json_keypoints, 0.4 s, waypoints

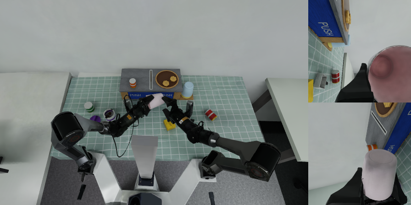R 260 -81 206, 77 57 -26, -25 -10 -96, 80. L 279 -7 202, 70 -71 1, 0 1 100, 72. Camera -162 -24 914, 52 0 -85, 3 -100 2
{"right": {"points": [166.6, -149.9, 237.5, 272.3, -76.1, 254.0, 246.8, -85.8, 157.8]}, "left": {"points": [195.2, 78.5, 201.4, 279.2, -6.7, 248.5, 279.3, -7.6, 156.1]}}

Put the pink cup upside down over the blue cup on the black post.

{"right": {"points": [202.9, -124.8, 230.8, 308.2, -51.1, 250.8, 284.5, -59.1, 153.7]}, "left": {"points": [195.0, 78.3, 201.3, 279.2, -6.9, 227.8, 279.3, -7.4, 176.8]}}
